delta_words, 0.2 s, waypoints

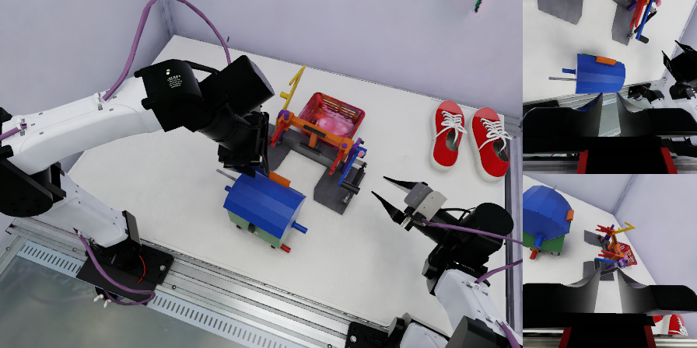R 252 622 356, -72 1 70, 60 -50 63, 35. L 0 561 360, 45 86 24, 88 -40 -24, 27. Camera 800, 1 85 53, 100 -1 0

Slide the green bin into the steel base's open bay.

R right 0 open 1 L left 13 up 4 near 28 tipaway 11 ccw 2 close 1
